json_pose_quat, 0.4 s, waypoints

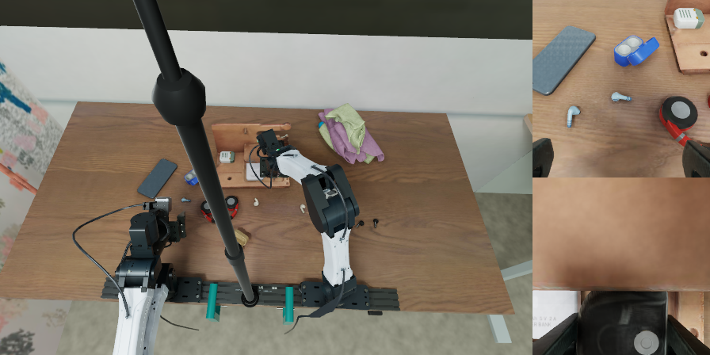R 418 -56 57, 41 5 -91, 4 -100 -4, 48. L 195 253 145, 83 1 -56, 1 -100 1, 78. Camera -152 -36 1001, 49 0 -87, 3 -100 1
{"right": {"position": [0.418, -0.056, 0.057], "rotation": [0.022, -0.978, -0.014, -0.208], "gripper": 0.048}, "left": {"position": [0.195, 0.253, 0.145], "rotation": [0.000, -0.884, -0.006, -0.467], "gripper": 0.078}}

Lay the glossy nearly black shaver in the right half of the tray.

{"right": {"position": [0.422, -0.059, 0.035], "rotation": [0.015, -0.978, -0.019, -0.206], "gripper": 0.042}, "left": {"position": [0.194, 0.253, 0.145], "gripper": 0.079}}
